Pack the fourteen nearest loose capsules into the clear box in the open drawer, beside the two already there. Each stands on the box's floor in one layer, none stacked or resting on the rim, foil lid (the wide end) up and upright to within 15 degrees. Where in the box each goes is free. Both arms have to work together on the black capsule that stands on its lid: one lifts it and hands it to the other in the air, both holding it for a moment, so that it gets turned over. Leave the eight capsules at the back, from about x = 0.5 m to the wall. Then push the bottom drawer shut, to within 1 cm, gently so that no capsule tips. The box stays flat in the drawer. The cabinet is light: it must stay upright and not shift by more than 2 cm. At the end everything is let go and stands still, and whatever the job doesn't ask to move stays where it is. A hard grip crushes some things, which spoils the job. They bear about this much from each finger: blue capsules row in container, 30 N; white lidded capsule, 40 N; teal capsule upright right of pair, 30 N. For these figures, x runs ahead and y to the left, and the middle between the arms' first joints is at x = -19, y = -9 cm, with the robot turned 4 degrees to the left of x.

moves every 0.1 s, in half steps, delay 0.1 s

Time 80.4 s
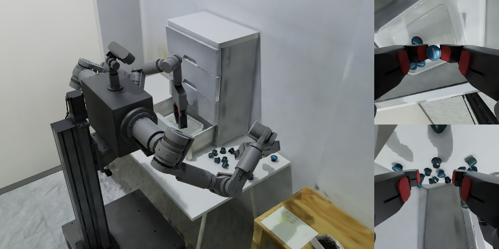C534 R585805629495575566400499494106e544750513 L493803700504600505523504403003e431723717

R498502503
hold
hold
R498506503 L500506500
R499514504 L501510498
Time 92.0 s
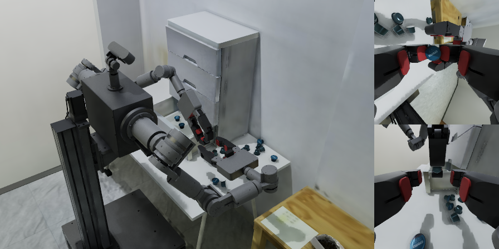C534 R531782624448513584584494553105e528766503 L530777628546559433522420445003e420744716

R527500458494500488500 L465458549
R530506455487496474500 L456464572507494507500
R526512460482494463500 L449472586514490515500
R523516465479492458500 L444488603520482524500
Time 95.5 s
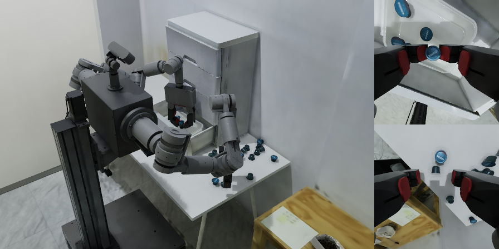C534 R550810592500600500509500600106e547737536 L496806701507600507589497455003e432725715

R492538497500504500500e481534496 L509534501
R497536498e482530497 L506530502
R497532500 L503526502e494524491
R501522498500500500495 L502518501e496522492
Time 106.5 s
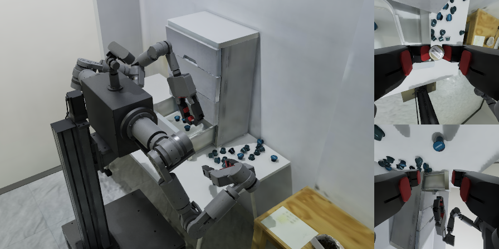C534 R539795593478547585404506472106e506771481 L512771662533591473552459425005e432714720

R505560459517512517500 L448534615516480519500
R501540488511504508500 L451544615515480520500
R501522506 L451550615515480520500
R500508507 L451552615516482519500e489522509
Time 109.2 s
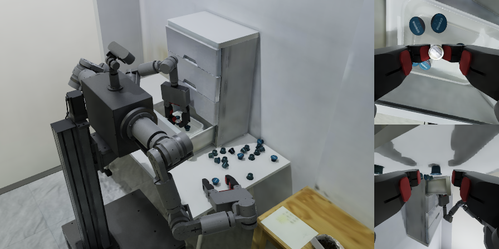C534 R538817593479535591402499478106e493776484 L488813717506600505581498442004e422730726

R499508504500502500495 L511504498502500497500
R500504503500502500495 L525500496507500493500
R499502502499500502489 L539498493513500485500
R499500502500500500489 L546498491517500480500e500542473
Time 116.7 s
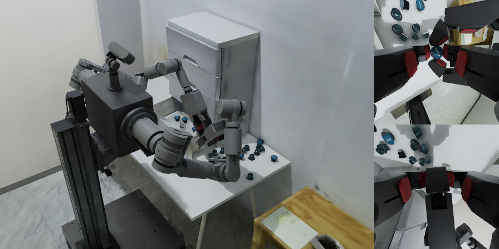C534 R531782632475580554412505452008e544745530 L532780629539582459533446423066e438724705

L504506498500500500493
L501504498500500500493
L500502500500500500493
L502500497498500499493
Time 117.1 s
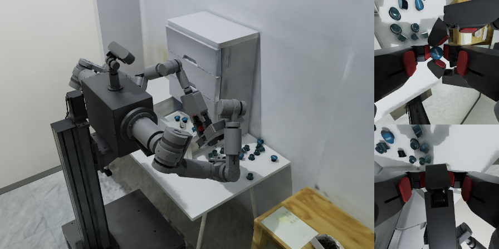C534 R530782632475580554413506452006e544746530 L533781629539582459532445423033e438724704

L501504498500498500493
L502504497500500500493
L502506497499500502495
L503504500500500500495
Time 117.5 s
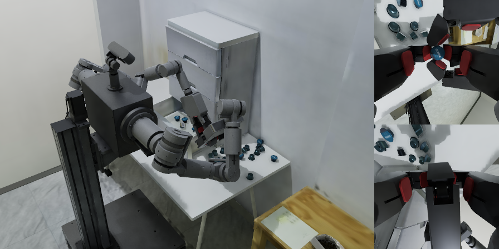C534 R530782632475580555413506452003e544745530 L533782627539582458532445423017e438725704

L500502500500498500495
hold
hold
hold
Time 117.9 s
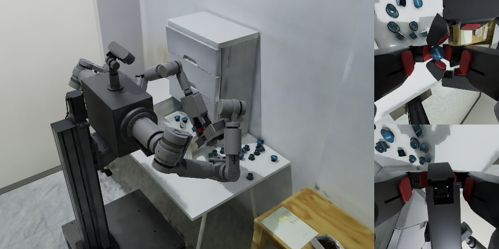C534 R530782632475580555413506451003e544745530 L533783627539582458533445423012e438725703

L502500501500500500507
R500498500500500500507
hold
R502496497499500502540
R502490494500500500540
R503486492500500500540
R503486492500500500540
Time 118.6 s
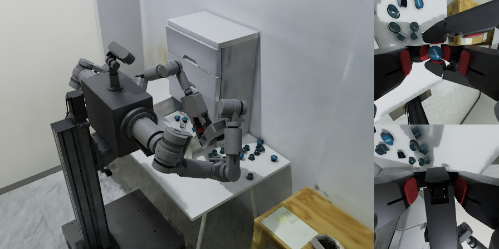C534 R531781631475581554412504452055e545745530 L533782627539582459533445423006e438725703

R503488495501500498540e497500510 L494492505
R502490497501500498521e494504513 L490482510
R520486482502502501510 L478458524
R538484468502506501500 L468440534
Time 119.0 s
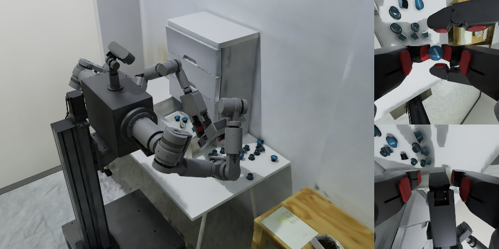C534 R532779628475580554412504453106e545745529 L531778630539582459533446423004e437723706

R568504455502514501500 L458446559504498505500
R590524449503520502500 L451458576509494509500
R606540448505524503500 L444480595514492512500
R610548448504524505500 L438500608517492517500
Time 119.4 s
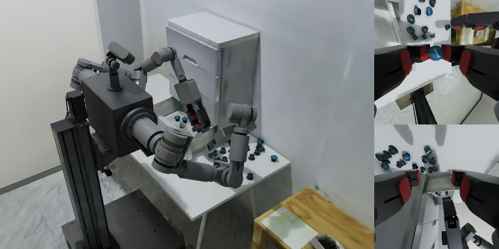C534 R550783618481579558406503465106e545748519 L521769644536586464538451421004e436716713

R611552447504526505500 L437512617519490518500
R611552447505526503500 L438514615519488518500
R609552450505524503500 L440530612521488519500
R607552453507524505500 L442544606521488519500
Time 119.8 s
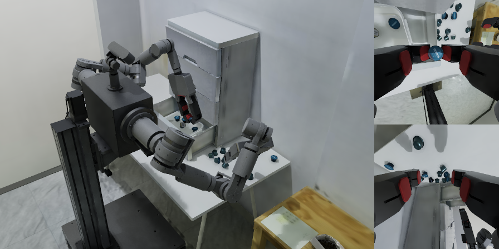C534 R573794607490577563401501483106e542753507 L508773668526594480550469419004e434711718

R581552469505518503500 L443560602522488521500e500520497
R559552483503512502500 L443572597523486523500e505532486
R528538498502506501500 L449578589521486522500
R509524504 L453578580519490518500
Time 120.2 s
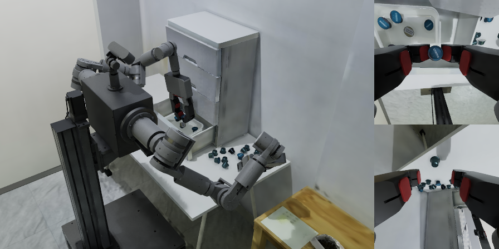C534 R586804602495576565400499494106e540755502 L497787689512599497561490422003e433715719

R503510507 L468578558514494512500
R501500506 L482576539509494509500e495556487
L496554517505498503500e498552479
L498536506
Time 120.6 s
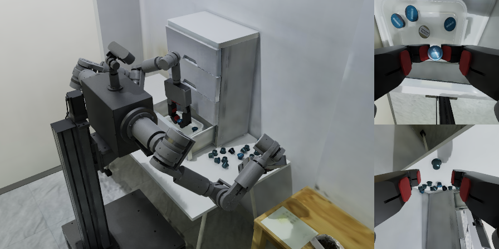C534 R586805603495575566400499494106e539756502 L492800699505600505565501424003e432721718

L500516500
L500504500
hold
hold
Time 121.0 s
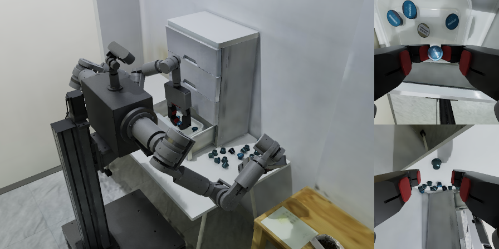C534 R586805603495575566400499494106e539756502 L492803698505600505565501424003e431724717

R499504502 L500506500
R499510502 L500510500
R499522504 L502520501
R497530508 L502528501
R497534510 L500534503e494530491
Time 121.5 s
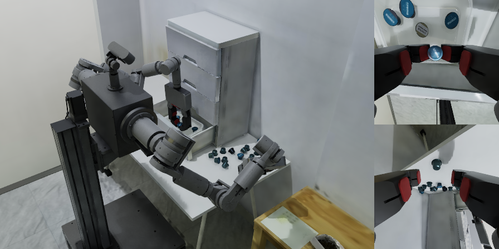C534 R586808604495575566400499493106e538757502 L492806698505600505564500423003e431726716

R497536510 L500534503e493532490
R497532510 L502530501
R497526510 L502526501
R500518507502500501495 L502518501
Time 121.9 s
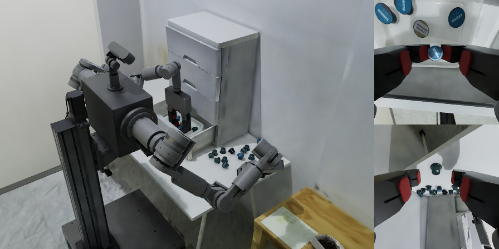C534 R585815606495575566400499493106e536759502 L492813699505600505564500423003e429731715

R501514506502500501495 L500510500
R499508504500500500492 L510504510
R499504502500500500492 L520500517
R499504502500500500492 L530498526
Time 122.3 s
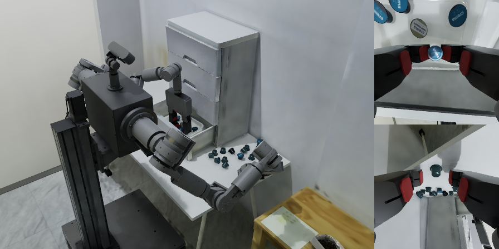C534 R585817607495575566400499493092e535760503 L494815701505600505564501423003e429731715

R499502502500500500495 L537496531
R500502503500500500492 L537494531507500490500
R500504503500500500495 L535494530516500482500
R499504504500500500492 L525498523513500485500e488534496
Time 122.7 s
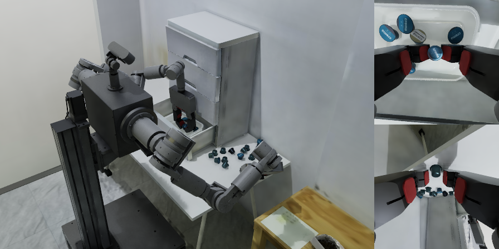C534 R585818607495575566400499493080e535760503 L502813706512599510564500423003e430729716

R499504504500500500492 L516500516509500491500e493528490
R500504503500500500492 L500500507501500498500
R500504503500500500492 L490502500497500505500
R499502502500500500492 L487500498495500507514
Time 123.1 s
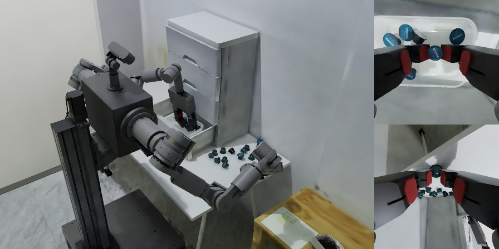C534 R585819608495575566400499493039e535760503 L502814709513598512564501423003e428733715

R499500502500500500492 L486496500497500505506
R499500502500500500492 L491496499496500502504
R500500500500500500495 L497498500499500502494
R501496498500500500495 L500498500500500500520
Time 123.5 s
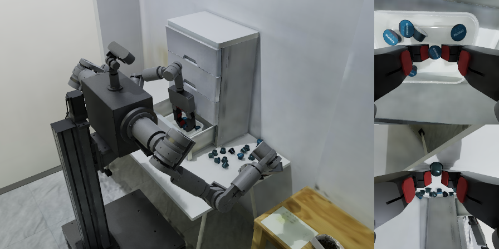C534 R585819608495575566400499493014e535760504 L500813709511599511564501423011e429731716

R500490497500500500496 L501498498500500500518
R500474490 L500500500500500500512
R500462486 L500498500500500500518
R502456484 L498496499500500500517
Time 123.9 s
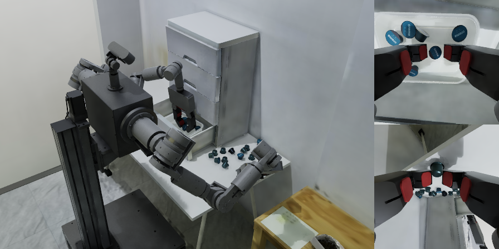C534 R585816607494575566400499493003e535759503 L500812709511599511564501423036e429731716

R502456484500500500506 L498494499500500500522
R501470488 L498482499500500500505
R503482492 L497470498500500500509
R500492497 L493450495500500500506
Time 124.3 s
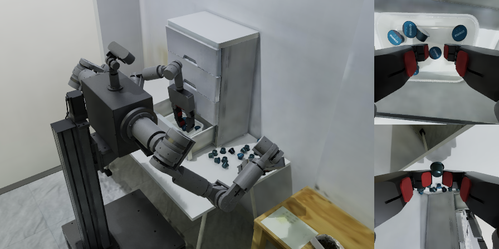C534 R585809604494575566400499493003e538757502 L500810709511599511564501423056e429730716

R500496500 L493436493
L491418491500500500506
L490404490500500500511
L482398494502504497505
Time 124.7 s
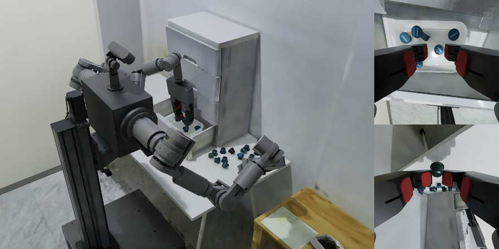C534 R586808604495575566400499493003e538757502 L498796708511599511564501424048e432723716

L472396498503508495523
L462406502503512495526
L459414503506514495539
L464438502505512496522e488460528
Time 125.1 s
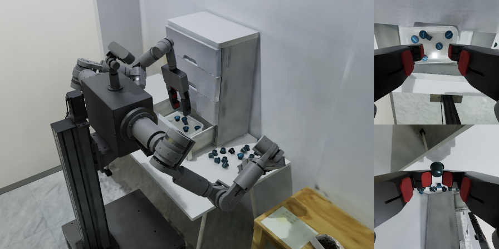C534 R586808604495575566400499493003e538757502 L491773706516598512558501418094e433713717

L472454502503510495514e484462533
L482474502502506497506
L490488500
L497496500
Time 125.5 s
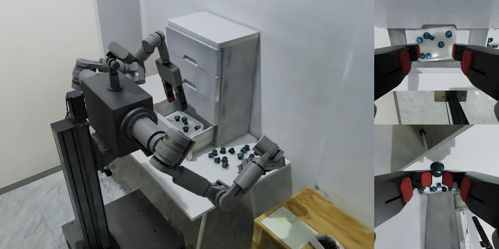C534 R586808604495575566400499493003e538757502 L488767706519597513554501416106e432709721

Le494490508
Le494490508
hold
hold
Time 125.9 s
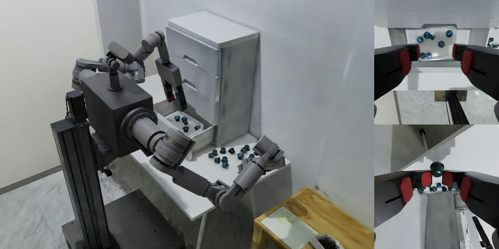C534 R586808604495575566400499493003e538757502 L487767707518597513554501416106e431708722

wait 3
L500508507502496501500
L500516514506494502500
L498538533512486504500
L500556549517478504500
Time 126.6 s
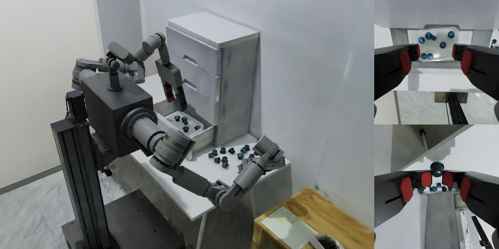C534 R586808604495575566400499493003e538757502 L487770710516597519558506419106e431710722

L499568560519474504500
L500572566522472503500
L500572562519474504500
L501568557518478503500
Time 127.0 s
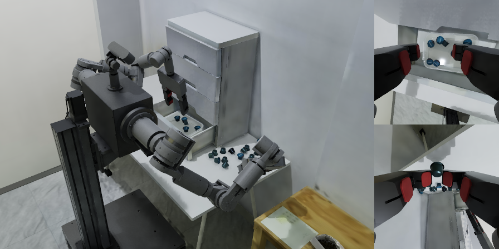C534 R586808604495575566400499493003e538757502 L487785723508593535572518433106e431717720

L500560544512486501500e497556480
L501552533507492500500e494558481
L501546523
L503540517
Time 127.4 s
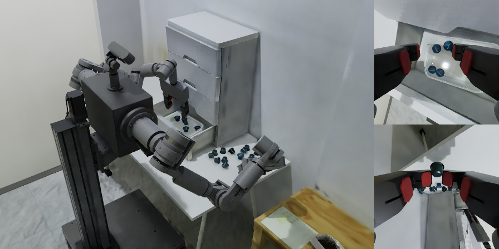C534 R586808604495575566400499493003e538757502 L487796731505591541577523440106e430725718

L501530513
L502522511e493530490
L501516506e497530483
L499510502
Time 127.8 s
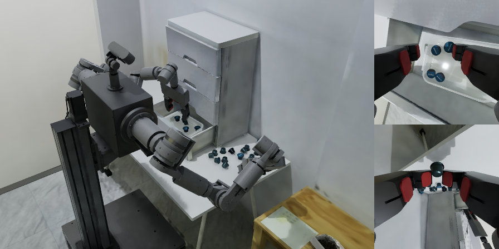C534 R586808604495575566400499493003e538757502 L487801734505591542577523441106e429729717

L500504493
L500504486
L500502483
L499502480e505516479
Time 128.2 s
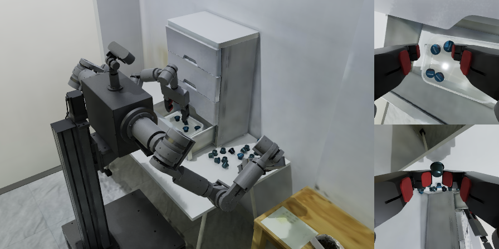C534 R586808604495575566400499493003e538757502 L487801732505591542578523441106e429732715

L499502480e506518477
L499504480
L498504482
L497502480
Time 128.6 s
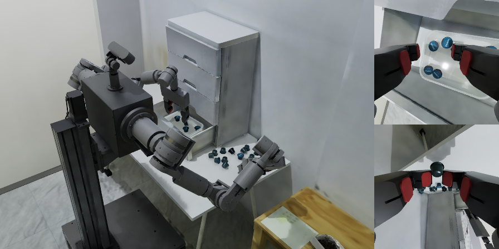C534 R586808604495575566400499493003e538757502 L487802728505591542578523441106e431733711

L498494482
L498488482
L498470479
L496452478
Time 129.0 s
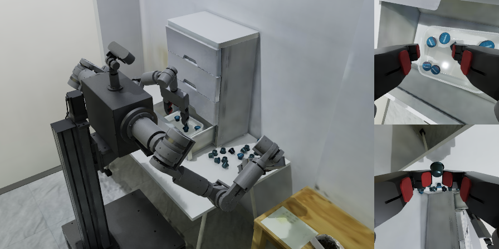C534 R586808604495575566400499493003e538757502 L486799723504591542577524441106e432732709

L499432470493508500500
L499420463488514499500
L500412458482524497500e506436533
L502410455476530495500e496428551
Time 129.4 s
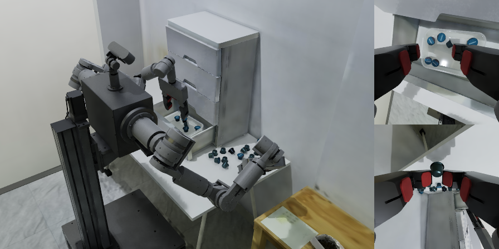C534 R586808604495575566400499493003e538757502 L487784714509594533570517431106e435724710

L501416461476530495500
L502424462477530494500
L501446474483520496500e485450538
L502466484491512499500e482454539
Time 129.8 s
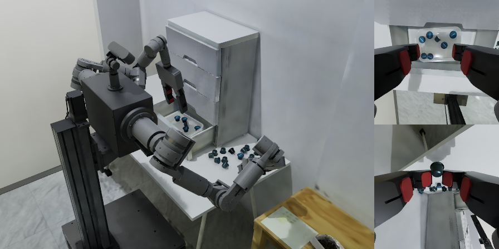C534 R586808604495575566400499493003e538757502 L487770708517597517557504418106e434714716

L500486493496506499500
L500496497
hold
hold
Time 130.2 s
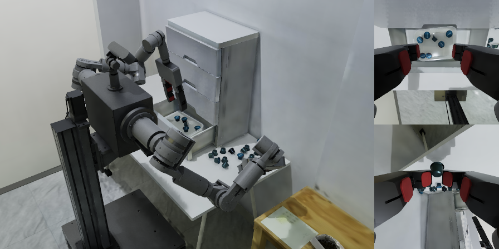C534 R585808604495575566400499493003e538757502 L487767707518597513554501416106e432709720

hold
L503510502503496500500
L505518506504490501500
L511538515509480504500
L518556520514470505500e510506485
L521570522515464503500e515514476
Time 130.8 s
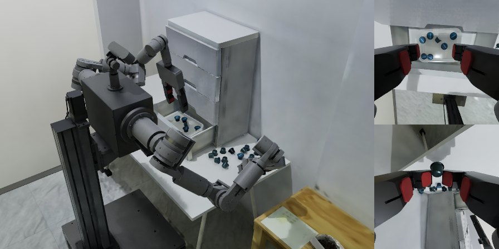C534 R585808604495575566400499493003e538757502 L489774710513597522565508425106e434712717

L522576528518462503500
L522576528518464503500
L520572524516468502500
L512540514508482499500e510528468
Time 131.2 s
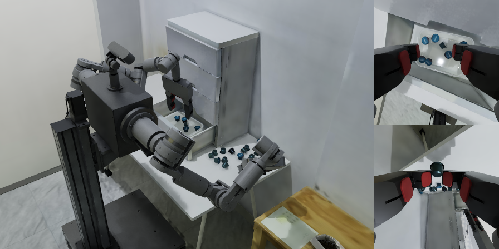C534 R585808604495575566400499493003e538757502 L493790716504593536582517446106e437715711

L503512502e503518485
hold
hold
hold
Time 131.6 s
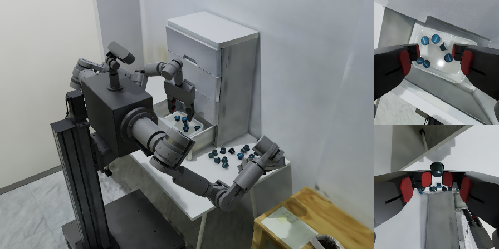C534 R585808604495575566400499493003e538757502 L494792716504593537584517448106e438719708

hold
L501522508502498501500
L504542515504494501500
L503546517
L500540514e490540493
L499534512e491540491
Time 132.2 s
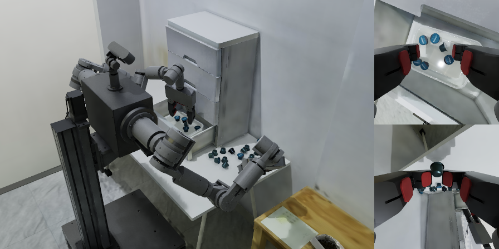C534 R585808604495575566400499493003e538757502 L495800719503592539585518450106e437723708

L499532512
L499526509
L499522509
L495514507500498503500
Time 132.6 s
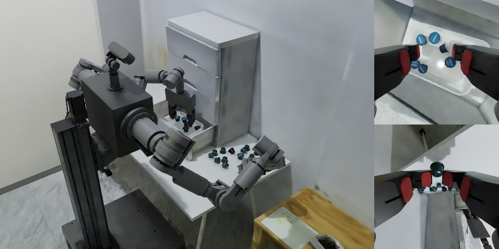C534 R585808604495575566400499493003e538757502 L494805720503592538585518450106e435728707

L493506507e502514484
L488502506502496504500e503514482
L487502505502496504500
L487500505501496506500
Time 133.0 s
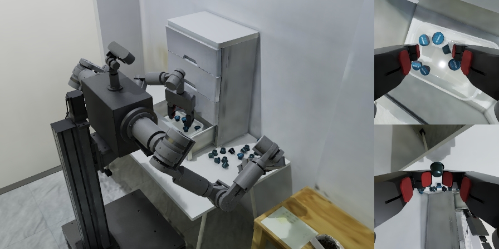C534 R585808604495575566400499493003e538757502 L492806722500592540585521452106e435729706

L485500507500496507500
L485498507498496506500
L487498505497498505500
L485498504495498507500
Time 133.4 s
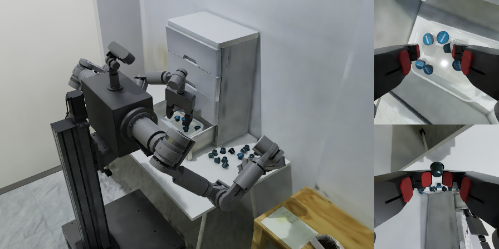C534 R585808604495575566400499493003e538757502 L489806723495592539586524454106e436728705

L483498503494496505500
L484498501492496504500
L484500501492496504500
L484498501492496501500
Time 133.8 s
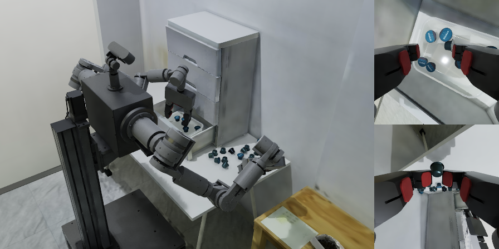C534 R585808604495575566400499493003e538757502 L486806723491594533586524455106e436726707

L483496503492496501500
L483496503491496499500
L486494502490496497500
L485494507491498496500
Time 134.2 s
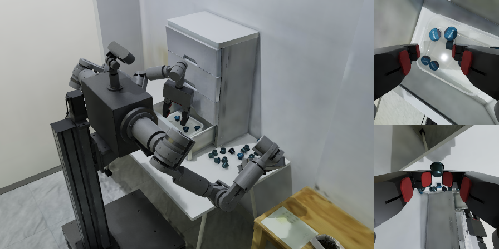C534 R585808604495575566400499493003e538757502 L483805724490596527587521456106e434726711

L485494507491498496500
L485494507492498497500e477498540
L485498507492500497500e475496541
L484498508493502495500
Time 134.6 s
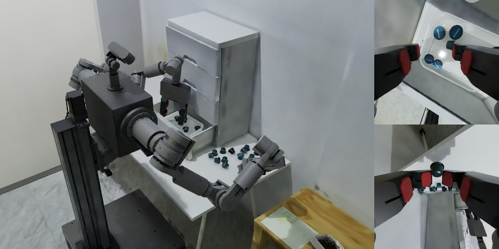C534 R586808604495575566400499493003e538757502 L479804725492597521588517456106e430727717

L484498508493500495500
L484502508
L484502508497500500500
L484502508e485496521
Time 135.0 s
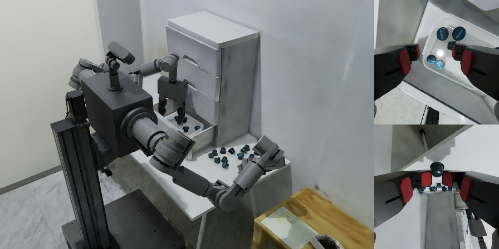C534 R585808604495575566400499493003e538757502 L477804727495598518588513455106e426728722

L485502507e484494523
L489494505
L493486503
L497466500
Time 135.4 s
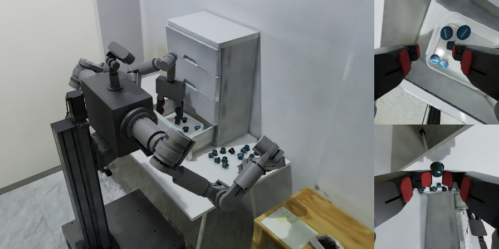C534 R586808604495575566400499493003e538757502 L474803728494598517588513454106e424726725

L498448499498502499500
L512426484498514496500e510450510
L520414468497524493500e514440508
L534408446498538489500
